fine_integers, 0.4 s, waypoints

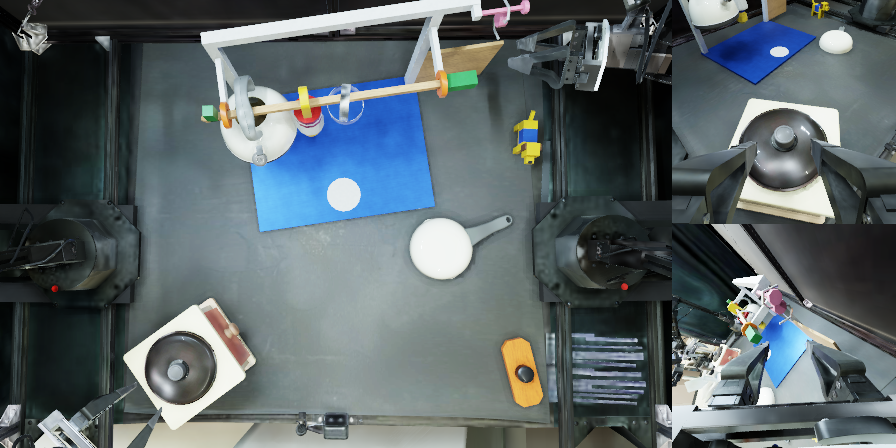R 293 -277 221, 24 92 -31, 67 -39 -63, 53. L -221 285 185, 61 -60 -52, -70 -71 -1, 46. Camera 3 -10 870, 6 1 -100, 0 -100 -1
29300,-27696,22086,-18747,-5718,-7453,5272,-22085,28451,18505,22712,-9309,12873,4603

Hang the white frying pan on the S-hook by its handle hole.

25815,-27932,21401,-22532,-2059,-5460,5290,-22072,28455,18496,22698,-9305,12890,4690
